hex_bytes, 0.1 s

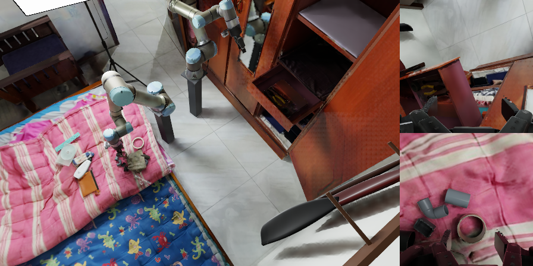R -613 1828 761, 0 100 0, -7 0 100, 62. L 269 1248 1231, 41 82 -41, -14 50 85, 88. Camera 1888, -1 89 45, 100 1 0

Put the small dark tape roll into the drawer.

8037FE86E7FF8017F24A5800800800800800800008
